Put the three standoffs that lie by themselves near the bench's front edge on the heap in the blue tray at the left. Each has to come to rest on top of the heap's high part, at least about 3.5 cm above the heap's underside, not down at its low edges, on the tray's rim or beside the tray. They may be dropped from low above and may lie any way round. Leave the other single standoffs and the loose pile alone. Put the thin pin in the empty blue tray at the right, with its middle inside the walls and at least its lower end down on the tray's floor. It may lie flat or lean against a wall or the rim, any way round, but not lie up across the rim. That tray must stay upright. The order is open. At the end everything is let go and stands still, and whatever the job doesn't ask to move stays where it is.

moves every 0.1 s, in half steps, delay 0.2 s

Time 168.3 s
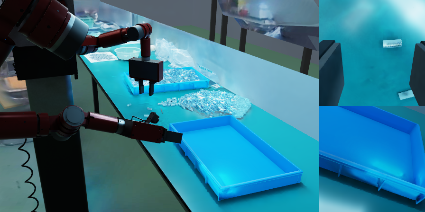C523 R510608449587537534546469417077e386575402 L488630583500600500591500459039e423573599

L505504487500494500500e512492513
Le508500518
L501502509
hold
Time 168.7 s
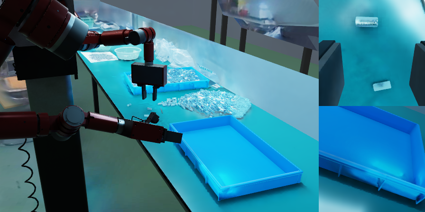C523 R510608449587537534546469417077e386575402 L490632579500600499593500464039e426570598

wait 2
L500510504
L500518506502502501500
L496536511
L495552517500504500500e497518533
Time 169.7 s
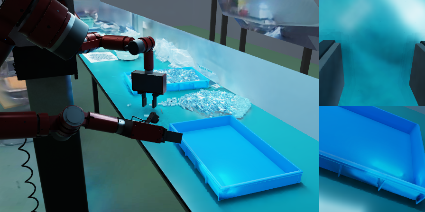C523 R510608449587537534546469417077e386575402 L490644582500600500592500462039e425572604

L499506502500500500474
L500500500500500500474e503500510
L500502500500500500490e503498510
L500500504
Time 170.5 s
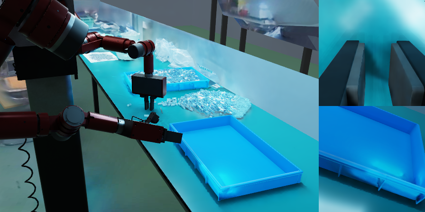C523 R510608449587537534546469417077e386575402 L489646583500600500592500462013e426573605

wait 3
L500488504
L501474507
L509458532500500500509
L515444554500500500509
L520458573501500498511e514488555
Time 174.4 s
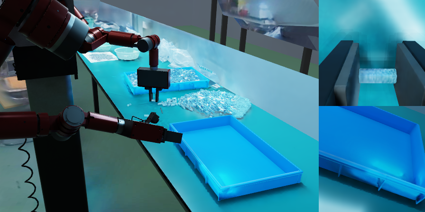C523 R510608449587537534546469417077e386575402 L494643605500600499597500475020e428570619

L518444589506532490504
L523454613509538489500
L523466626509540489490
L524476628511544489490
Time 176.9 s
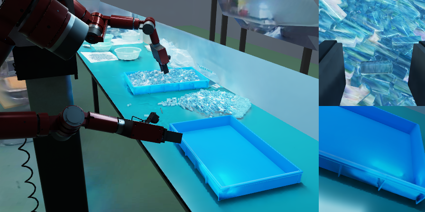C523 R510608449587537534546469417077e386575402 L509630677528595512530503405037e422559657

L460484428504524510500
L451492409504526512500
L444498393502530512500
L441502390502534512500
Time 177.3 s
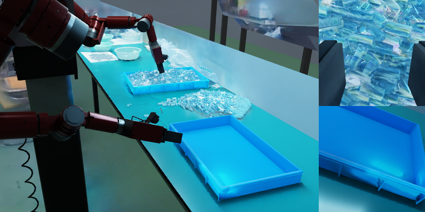C523 R510608449587537534546469417077e386575402 L502626664523597510514507401037e419564658

L441504390502536512500
L442502388501536513500
L442502388501536513500e501532460
L444502389500536511500e501538451
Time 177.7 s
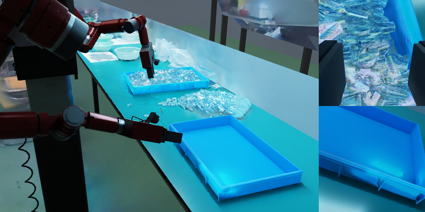C523 R510608449587537534546469417077e386575402 L489626641516599507487509401037e415571655

L441504384497536512500
L441510384497534512500
L444516387498534510500
L451524403496530509500e488544428
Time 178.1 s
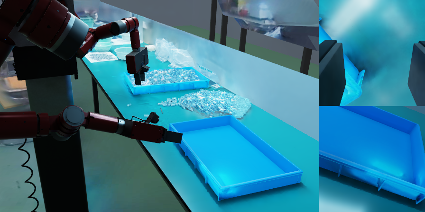C523 R510608449587537534546469417077e386575402 L474627613507600503457506410037e415579644

L458532418497526507500e479548423
L467528437495520507500
L480518464495518507500
L493510486499510504500e494512478
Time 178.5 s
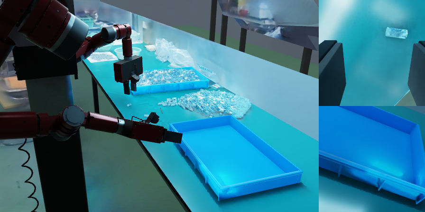C523 R510608449587537534546469417077e386575402 L466632597502600501441502419037e414585634

Le493510480
L498500495
hold
hold
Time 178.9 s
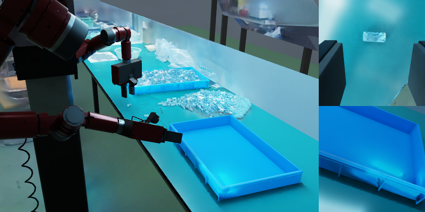C523 R510608449587537534546469417077e386575402 L464633594500600500436500423037e413586630

hold
hold
L503516499500502500500
L504530500500506500500
L502544501500506500500
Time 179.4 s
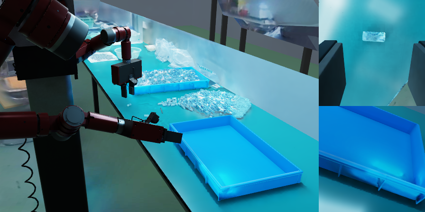C523 R510608449587537534546469417077e386575402 L465634594500600500436500423037e413587630

L502556501500506500500e473526472
L497542501e474526464
L494526493
L499512497500500500476
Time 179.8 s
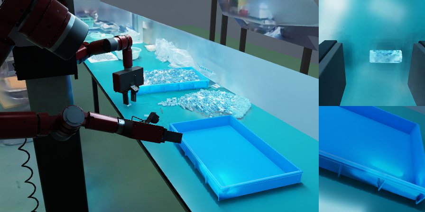C523 R510608449587537534546469417077e386575402 L466643595500600500432500426037e410589628

L498502499502500501476e497504490
L500500500500498500491
L501500498498500499493
L500500500500500500493
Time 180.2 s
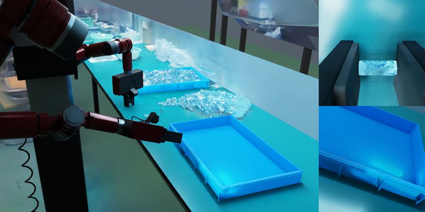C523 R510608449587537534546469417077e386575402 L465646594500600500433500426020e408591625

L499500502500500500493
hold
hold
hold
hold
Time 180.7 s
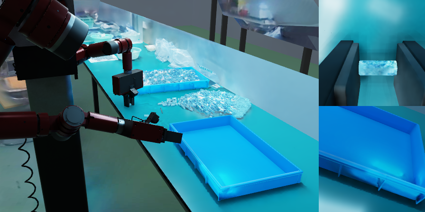C523 R510608449587537534546469417077e386575402 L465646594500600500433500426020e408591625

L501486503
L501472503
L514452534
L526438564501502496490e517484518
L538444593505504493490e516480535
L543454608502504494504
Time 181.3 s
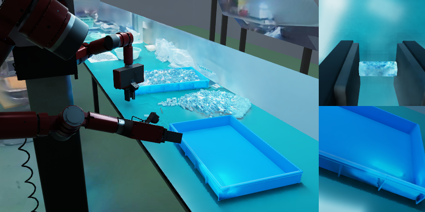C523 R510608449587537534546469417077e386575402 L468636602501600501432501427020e410588629

L548464623505506493500
L548472627506506491490
L545482628506506491490
L546492631506506491504
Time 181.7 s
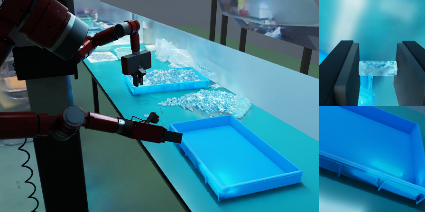C523 R510608449587537534546469417077e386575402 L478628626506600503428506431020e413582641

L545496630506506491500
L545496630507506492490
L543498628507504494490
L543498628505504493504
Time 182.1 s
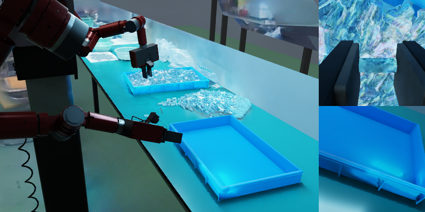C523 R510608449587537534546469417077e386575402 L487628650512599505425513435020e414575652

L540502615505504493500
L533506600504504495490
L521506565
L513502538503500499504
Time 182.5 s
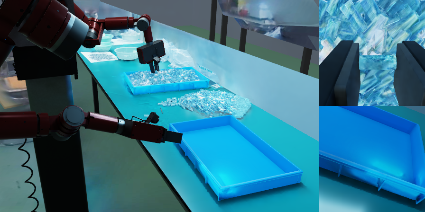C523 R510608449587537534546469417077e386575402 L496629676517598508423519440019e417565659

L507502514503500499518
L502500501500500500517
L500500500498500499505
hold
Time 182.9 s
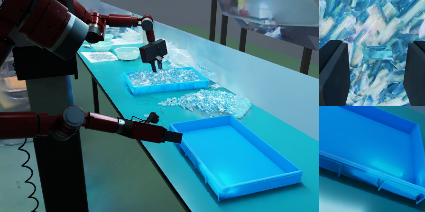C523 R510608449587537534546469417077e386575402 L498630683518598510422520440034e420559660

hold
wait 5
L498494488501504503500
L499488476501508503500
L498486447499512502500
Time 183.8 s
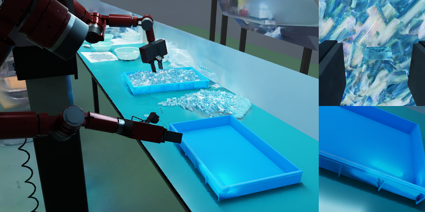C523 R510608449587537534546469417077e386575402 L498629682518598509422520441037e419560659

L491484421499514504500
L490490397500514506500
L490498381500516506500
L491500373498520506500
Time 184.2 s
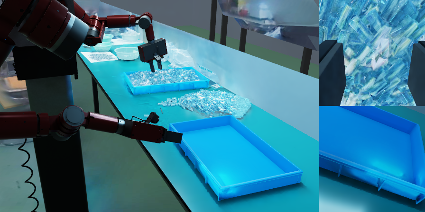C523 R510608449587537534546469417077e386575402 L497626669516598508417517448037e419564658

L490502375498520506500
L490502375498520506500
L489502373498522506500
L491500373498522506500
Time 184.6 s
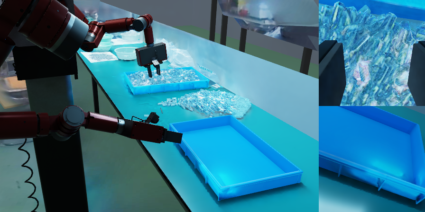C523 R510608449587537534546469417077e386575402 L494626643512599505409513460037e421569649

L490500375495522507500
L491498373495522507500
L489498373498522506500
L489500373496522505500
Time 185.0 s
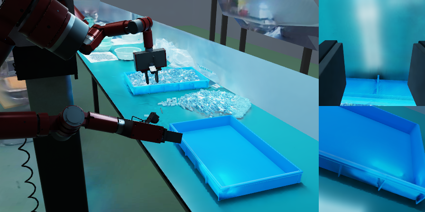C523 R510608449587537534546469417077e386575402 L491626613507600501403507477037e425570635

L489500373496520505500
L488506374497518503500e510500407
L488514374497518503500e503498402
L487526387496516505500
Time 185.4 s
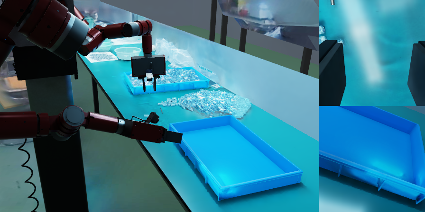C523 R510608449587537534546469417077e386575402 L489627589504600499401504491037e429569622

L490530407496516505500
L492522439497514503500
L495514465497510501500
L497506486
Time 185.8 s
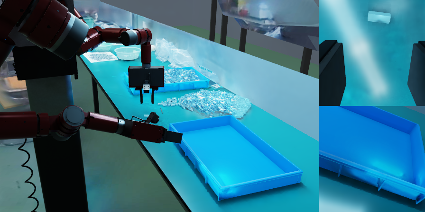C523 R510608449587537534546469417077e386575402 L487632568501600496400501503037e430567607

hold
hold
hold
L499514497500504500500
